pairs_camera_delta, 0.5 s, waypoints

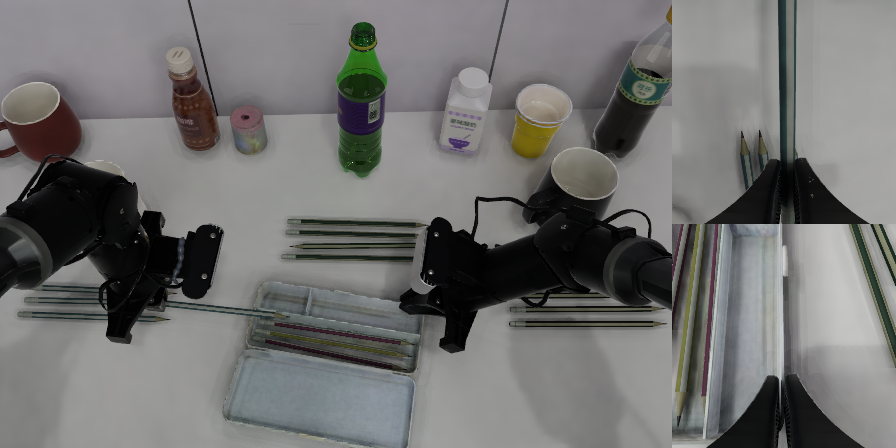R 90 94 754, -64 32 70, 19 -82 54, 2. L -207 87 723, 1 49 87, -12 87 -48, 6. Camera 713, -1 -55 -84

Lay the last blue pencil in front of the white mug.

R: position x=+0 y=+0 z=+0 grip=-2 | L: position x=-109 y=+12 z=+5 rotation rx=-0.8 ry=-1.9 rz=-3.2 grip=-5
